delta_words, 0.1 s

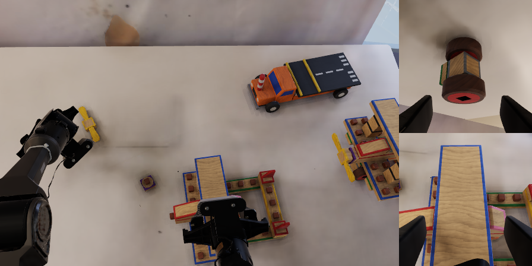R 42 709 202, -9 67 74, 99 -1 13, 77. L -387 746 407, -50 78 39, -62 -1 -78, 66. Camera 845, 0 88 48, 100 0 0

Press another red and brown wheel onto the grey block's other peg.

R left 7 down 17 away 19 ccw 1 tipleft 1 open 1 L left 14 down 17 away 14 tipaway 1 tipleft 1 open 1
